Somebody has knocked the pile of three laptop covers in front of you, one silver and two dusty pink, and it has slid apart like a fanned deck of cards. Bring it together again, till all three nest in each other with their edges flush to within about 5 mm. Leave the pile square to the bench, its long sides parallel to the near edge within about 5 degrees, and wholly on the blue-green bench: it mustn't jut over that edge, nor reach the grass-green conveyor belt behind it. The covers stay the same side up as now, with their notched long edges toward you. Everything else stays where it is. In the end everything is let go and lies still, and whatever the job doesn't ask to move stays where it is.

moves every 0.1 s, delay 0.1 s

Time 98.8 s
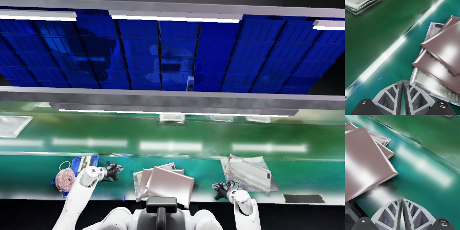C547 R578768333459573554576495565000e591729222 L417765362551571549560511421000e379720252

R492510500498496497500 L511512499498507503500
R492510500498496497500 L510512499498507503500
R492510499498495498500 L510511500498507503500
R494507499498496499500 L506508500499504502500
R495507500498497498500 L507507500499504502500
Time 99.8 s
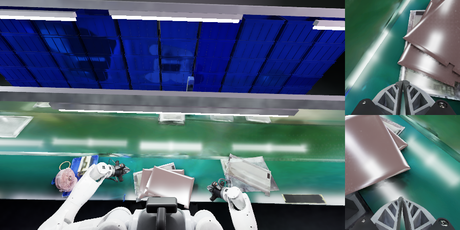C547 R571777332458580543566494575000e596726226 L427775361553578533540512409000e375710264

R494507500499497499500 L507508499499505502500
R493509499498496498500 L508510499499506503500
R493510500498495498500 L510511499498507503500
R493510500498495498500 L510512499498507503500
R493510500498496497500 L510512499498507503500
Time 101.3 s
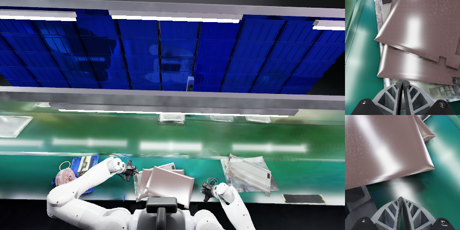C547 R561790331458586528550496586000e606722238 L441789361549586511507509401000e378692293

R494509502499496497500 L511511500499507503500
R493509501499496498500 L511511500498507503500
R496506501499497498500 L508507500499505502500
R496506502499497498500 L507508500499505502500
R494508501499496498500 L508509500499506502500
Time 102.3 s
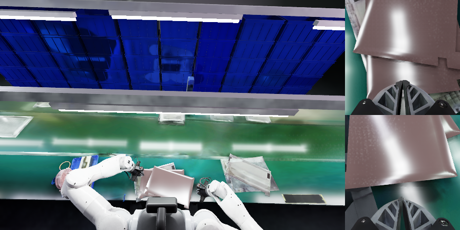C547 R555798331461590518539498592000e612719251 L450798361543590498486505401000e388689311

R497504501499498499500 L505505500499504501500
R497504502499498499500 L505505500499503501500
R498504502500498498500 L505505500499503502500e511495512
R498502502 L505505500500503502500e511494511
R498502501500498499500 L503504501500503501500
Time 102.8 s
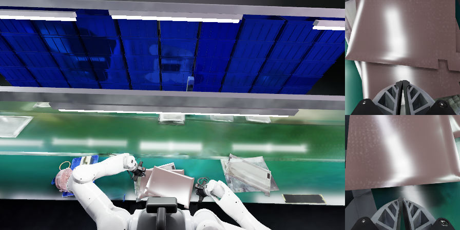C547 R553801331462591516536499593000e613717256 L453800360540591494479503402000e392689316

R497502501 L502503501499502501500
R498502502499498499500 L502504500499502501500
R499502502 L503503500
R500501503 L503503500500502501500e508495507
R499502502 L503502500e510494508
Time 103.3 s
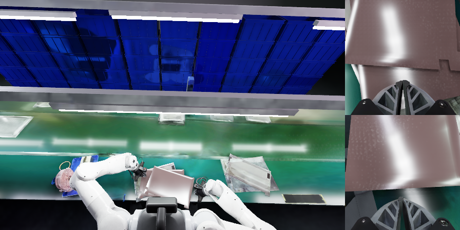C547 R552802331463592513533500594000e614715260 L454802360538592492476502403000e395688319

R499502501500499499500 L501502501500502501500
R500501502 L501502501
R499501502 L502502501500502501500
R499502502500499499500 L502503499
R499502501 L502502500
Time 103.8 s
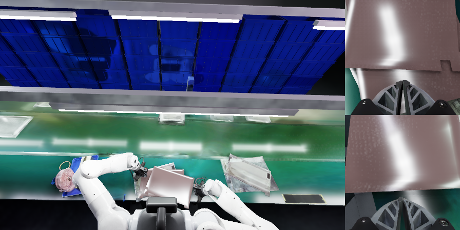C547 R551803330463592513532500595000e615714262 L455803360537592491473501404000e398687321

R501500503500498499500 L502502500499502500500e509497506
R500501502 L503502501e511496508
R500501503 L501503502500501502500
R499501502 L501502501
R500500502
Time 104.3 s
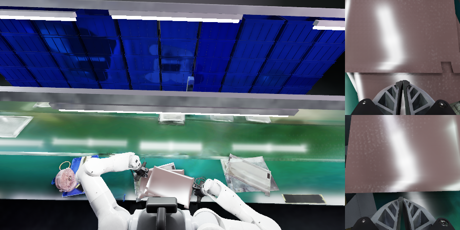C547 R550804330464593511531501595000e615712265 L457804360536593489470500404000e401686324

R500499502
hold
hold
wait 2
R500503503500499499500 L502506500
R500507504 L504512500
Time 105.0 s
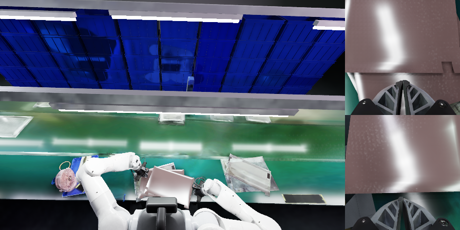C547 R550805330464593511530501595000e615713266 L457804360535593489471500404000e402686324

R502503513 L505514500
R500501513 L504510500
R497503508 L503508500
R497506504 L503508500e510499507
R495505503 L506506498e512497507
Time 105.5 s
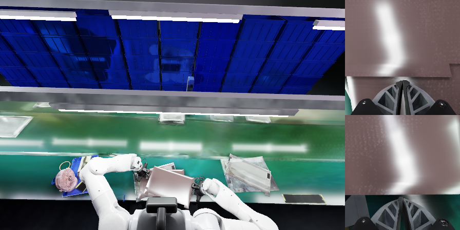C547 R550808332465593511529500596000e614717267 L459810360536593489471500404000e404689327

R493502504 L505504497
R492500504 L506500498
R492499504 L506499498
R493498503 L506499498
R494498503 L506499498e509494504
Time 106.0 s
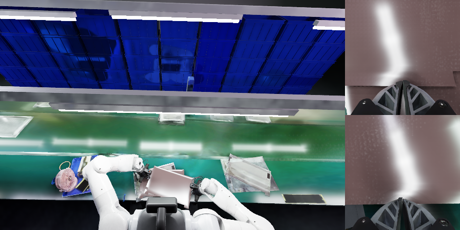C547 R547809333465593511530500595000e613722267 L461811360535593489471500404000e407688329

R495496502 L505496498e509491503
R496493501 L504493498
R493492504500497502500 L501493497500499498500
R491495505500495501500 L498494495500497498500
R489495512501495501500 L493496494499496499500
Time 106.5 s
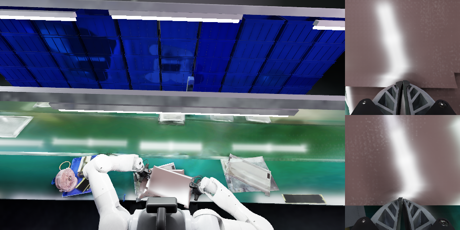C547 R547808334465593509528501596000e612724268 L461810359535593490473500404000e408686329

R487495515501495502500 L491497494499495499500
R487496517502495502500 L491498494500495499500
R486496518502494502500 L491498494500495499500e494494494
R488496513501495501500 L494498495500497499500e497494496
R488495513502496501500 L495498495500497499500
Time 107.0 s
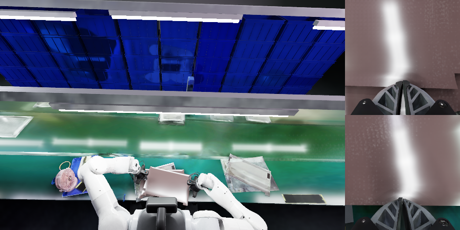C547 R543808339464593506519501598000e610731273 L455810357535593493482500402000e404684326

R489496512501496501500 L495497495500496498500
R488497511501496502500 L495497495500496499500
R490496509501497502500 L498498497
R491497507501497501500 L499498497500498499500
R490498507500496501500 L498498496500498498500
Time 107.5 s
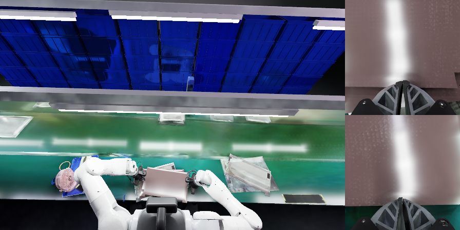C547 R540808344464593505514500599000e607735277 L451810355535593496488500401000e401683323

R489498507500496502500 L497498496500498498500
R490497508501497502500 L499498497500498499500
R491497506 L500497498500498499500
R491498504500497501500 L500497497
R491498504500497501500 L500497497500498498500
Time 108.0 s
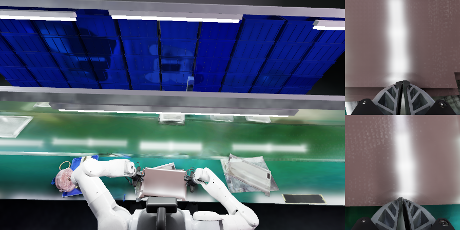C547 R538808346464593503509500600000e605738281 L448810354536593497492500400000e399683321

R492498504 L501498498
R492498504501498501500 L501498498
R492498502 L502498498500499499500
R493498502500497501500 L502497498
R493498502 L503497498
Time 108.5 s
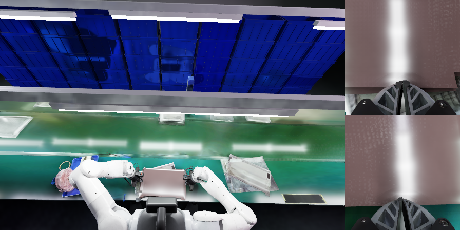C547 R536808348464593503507500600000e604739283 L446810353536593498495500400000e398683320

R493498503 L502498499500499499500
R493498501 L503498499
R494498500500498502500 L503497499
R494499501 L503497499
R493499502 L502498498500499498500
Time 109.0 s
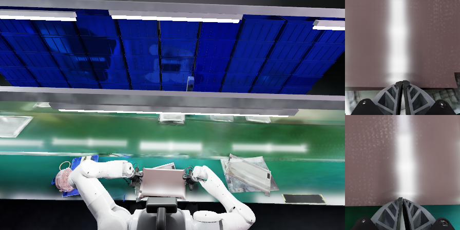C547 R535808349464593502505500600000e603740284 L446810353535593499496500400000e397683319

R493498501500498501500 L502498498
R493498501 L502498498
R493498502 L503497499500499498500
R493499502500498501500 L503497499
R494499501e500497506 L503497499
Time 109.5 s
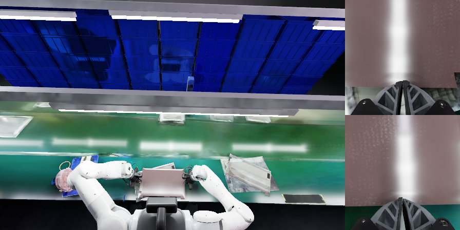C547 R534808350463593501503500600000e602740286 L444810352536593499498500400000e396683318

R494498500e501497505 L504498499
R496497500 L505497499
R496497500 L506497500
R496498499 L506497500
R496498499 L505498500
R496498499 L505498500
R496498499 L505498500
R496498499 L504498500
R496498499 L504498500
R496498499 L504498500
R496498499 L504498500
R496498499 L504498500
R495498499 L504498500
R495498499 L504498500
R496500499 L504499500
R496503499 L504500500
R496505498 L504502500
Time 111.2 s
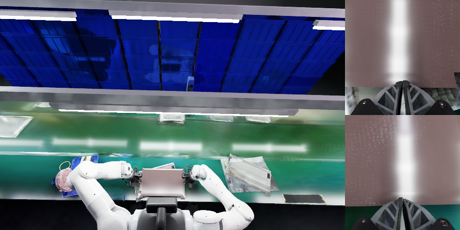C547 R534808351463593501503500600000e602740287 L444810352536593499499500400000e396683318

R495506497 L504503500
R498504497 L500502501
R501502498 L497500501
R505501498 L493500501
R509501498 L489500501
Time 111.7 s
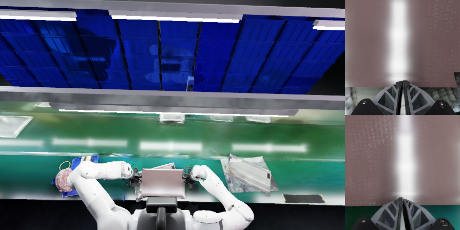C547 R534809351462593501502500600000e602740286 L444810352538593499498500400000e396684318

R508505499 L490504502
R505509499 L493508501
R499507499 L498507499
R495505498 L503504500
R494503499 L504502501
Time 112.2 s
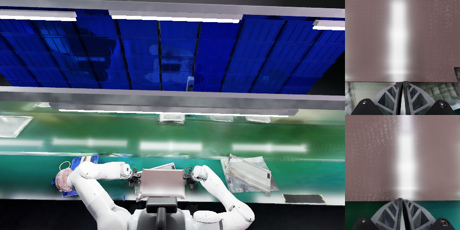C547 R535811350462593501502500600000e603740286 L443812352538592499498500400000e395685318

R494501500 L504502499
R494499501 L503501499
R494499501 L505500499
R495496501 L504497499
R495493500 L504494499
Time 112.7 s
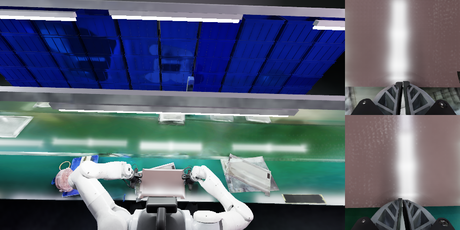C547 R534812351463593501503500600000e602741287 L444812353537593499499500400000e396685319

R492492503500497501500 L501493497500499499500
R490493506500496501500 L498494496500497499500
R487495511501494501500 L496497495500495500500
R485497512501494501500 L495498495500495500500
R488497509500496502500 L497499496500497499500
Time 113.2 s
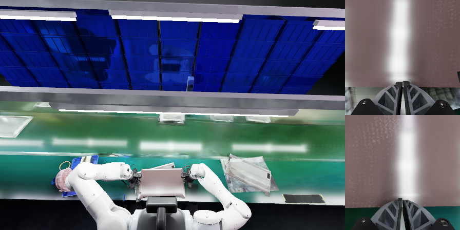C547 R532810353464593499498500600000e600741290 L443811351536593501503500400000e394683316

R487497509500495502500 L497498497500496499500
R487497510500494501500 L496498496500495499500
R486497510501495501500e494497517 L496499496500496499500
R486497510501495502500e495496517 L497499496500496499500
R487496511500495502500 L498498496500496499500
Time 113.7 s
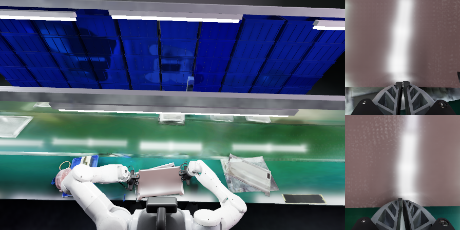C547 R529810358464593496490500600000e596742296 L439811349536593504511500401000e391683313

R486495511500495501500 L497498496500496499500
R487497507500496501500 L498498498501497499500e493502491
R488497506501496502500 L499498498501497499500
R489498505500496501500e496495512 L500498498500497499500
R489498505500496501500e496494513 L499498498500497500500
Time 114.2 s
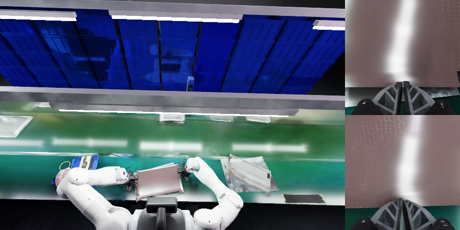C547 R526810362464593494484500599000e593742302 L437811347536593506517500401000e388684309

R489495507501496501500 L499498498
R489496507501497502500 L500498498500498499500
R489498504500497501500 L500499498500498499500
R490498503499497501500 L500498499501498499500
R490498502500496501500e497494510 L500498499501498499500
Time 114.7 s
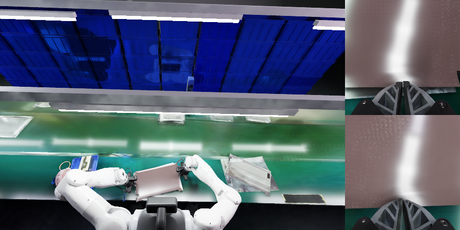C547 R523810365465593493480500598000e592740306 L436811346536593507521500402000e387684307

R490498502500497501500e499493509 L501498500
R492496503 L502498500500499499500
R492496504500498502500 L502498500
R491498501500497502500 L501498500500499499500
R491498500 L501498499
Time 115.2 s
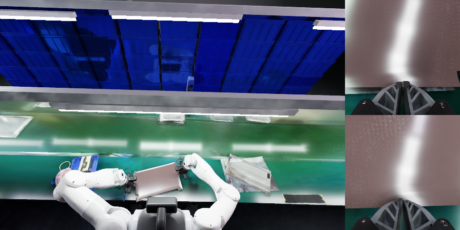C547 R522810367465593492477500597000e591739309 L435811345535593508524500403000e386684306

R492498499 L502498500501499499500
R492499500e499493507 L502498500
R492499500500497501500e499492508 L502498500500499499500
R493496502500497501500 L502498500
R492496503 L502498500500499499500
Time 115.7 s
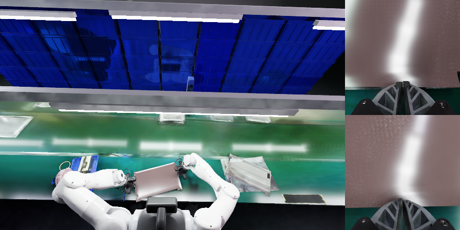C547 R521810367465593491475500597000e590737311 L434811345535593509526500403000e386684305

R492498500 L502498500
R492498500500498501500 L501498500501499500500
R491498500500497501500 L501498500501498499500
R492498500500497501500 L502499500
R493498499e499495505 L502499500
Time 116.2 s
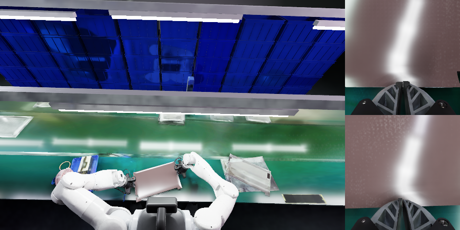C547 R520810368465593491474500597000e589737313 L434811344535593510528500404000e385684304

R493498498e500495504 L503498501
R494497499 L503498501
R494497499 L503498502
R495498498 L503498502
R495498498 L503498502
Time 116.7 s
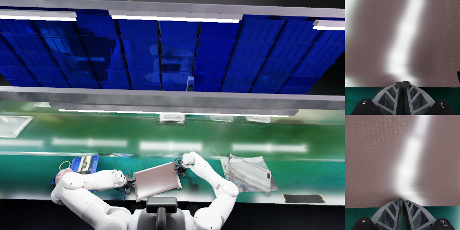C547 R519810369465593490473500596000e589735314 L433811344535593510528500404000e385684304

R495498498 L503498502
R494498498 L503498502
R495499498 L503498502
R495498498 L503498502
R495498498 L503498502
R495499498 L503498502
R495499498 L503498502
R494500499 L502499503
R493502499500500501500 L501499505500502499500
R493504498 L501501505
R494505497 L501501504
R497505497 L500500501
R499503498 L498499501
R501501499 L497500500
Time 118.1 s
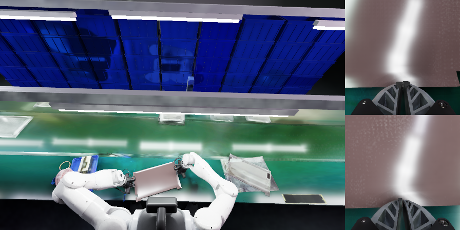C547 R519811369465593491474500596000e589736314 L433811345536593509526499404000e385684305

L497500500
R502501499 L496500500
R503501500 L494500500
R505501500e503494502 L493501499
R506501501e503494502 L493501499
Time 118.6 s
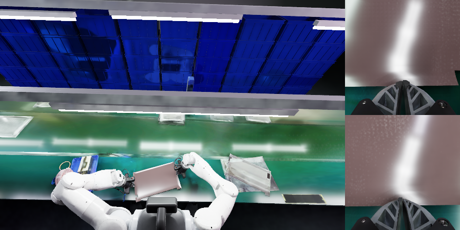C547 R519811369464593490473500596000e589736314 L432811345537592509526499403000e385684304

R507501503 L493502499
R507501503 L492502499
R507501502 L492502498
R507502502 L494503498
R506503501 L496504497500499502500
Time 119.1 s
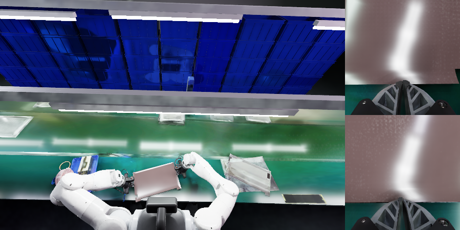C547 R520811369463593490472499596000e589734314 L431811345537592510526500403000e384684303

R505504501 L496505497
R505504501 L497506495
R505504501 L497505496499499501500
R504505500 L497505497
R502505500 L497505498
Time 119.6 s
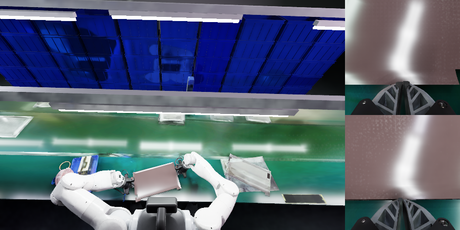C547 R521812369463593490473499596000e589734314 L432812344537592510527500404000e384685303

R502505499 L497504498
R503504500 L495503499
R504503500e501497502 L495502499
R503503500 L495503499
R504501502 L495503499
